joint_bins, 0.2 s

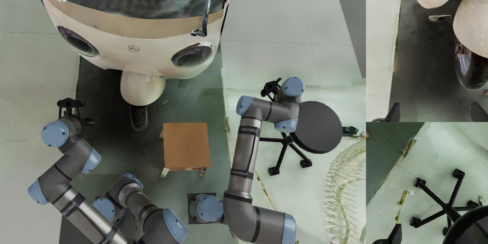R joints -104 -85 -88 -90 78 -52, 425 -555 535, 7 -24 -97, 59 -77 23, 87. L joints -44 -53 -110 -86 70 41, 374 312 566, 48 0 -88, 1 -100 1, 88. Camera 7 6 1596, 32 -11 -94, -3 -99 10

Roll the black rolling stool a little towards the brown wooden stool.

110 105 150 126 129 80 254 128 128 128 128 128 128 255
